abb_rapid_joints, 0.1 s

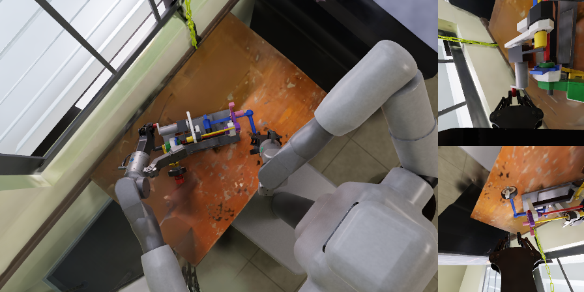R joints 128 9 -127 -118 37 51 57, 321 -96 221, 25 -31 -92, 77 64 -1, 24. L joints -73 37 89 -63 2 -21 -33, 612 100 149, 39 -61 -69, -57 43 -71, 13. Camera 368 78 1330, 3 -6 -100, -78 -62 1
T_ROB_R: MoveAbsJ [127.9,9.2,-126.7,-117.9,36.5,50.6,56.7], vmax, fine, tool0;
T_ROB_R: g_MoveTo 23.7;
T_ROB_L: MoveAbsJ [-72.8,36.6,89.1,-63.0,2.4,-21.5,-33.4], vmax, fine, tool0;
T_ROB_L: g_MoveTo 12.7;

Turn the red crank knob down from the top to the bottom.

T_ROB_R: g_MoveTo 24.2;
T_ROB_L: MoveAbsJ [-71.9,35.9,89.5,-61.6,3.1,-22.0,-32.2], vmax, fine, tool0;
T_ROB_L: g_MoveTo 0.0;
